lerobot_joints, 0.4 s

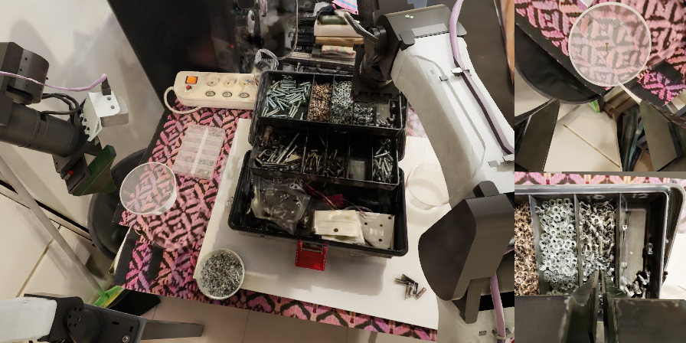R joints 19 130 129 -58 11 16, 507 -158 154, 53 -1 -85, 0 -100 1, 4. L joints 6 82 75 -69 20 51, 274 305 174, 27 -32 -91, -75 -66 1, 86. Camera 80 -86 646, 43 19 -88, 21 -97 -11
{"right_j1.pos": 19.0, "right_j2.pos": 129.6, "right_j3.pos": 128.5, "right_j4.pos": -58.4, "right_j5.pos": 10.5, "right_j6.pos": 16.0, "right_grip.pos": 4, "left_j1.pos": 5.6, "left_j2.pos": 81.5, "left_j3.pos": 74.9, "left_j4.pos": -68.6, "left_j5.pos": 20.5, "left_j6.pos": 51.5, "left_grip.pos": 99}

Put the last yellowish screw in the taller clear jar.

{"right_j1.pos": 19.0, "right_j2.pos": 129.2, "right_j3.pos": 127.7, "right_j4.pos": -57.5, "right_j5.pos": 10.6, "right_j6.pos": 15.9, "right_grip.pos": 22, "left_j1.pos": 5.6, "left_j2.pos": 81.5, "left_j3.pos": 74.9, "left_j4.pos": -68.6, "left_j5.pos": 20.5, "left_j6.pos": 51.5, "left_grip.pos": 100}
